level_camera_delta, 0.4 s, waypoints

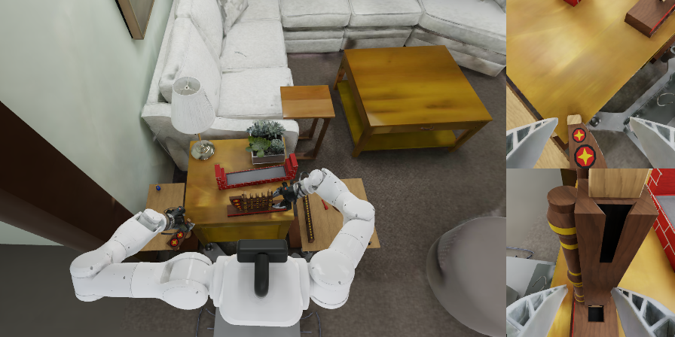R 98 1296 537, -71 70 -7, -10 0 99, 50. L -346 1293 438, 33 87 36, 75 -1 -66, 70. Camera 1389, -1 87 50, 100 1 0

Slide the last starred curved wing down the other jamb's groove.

R580468496501540502499 L437542423480487519501
